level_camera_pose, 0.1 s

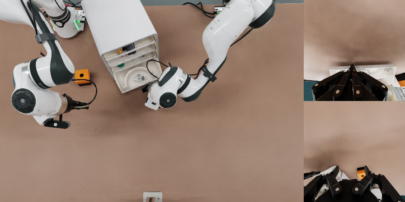R -364 847 286, 2 96 27, -100 0 9, 90. L -32 1002 462, -23 79 57, -93 0 -37, 0. Camera 1038, -2 94 34, 100 2 0
R409712322502596527400500509090 L492750366477579557407500463000

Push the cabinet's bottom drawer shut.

L487750376475576561408500462000
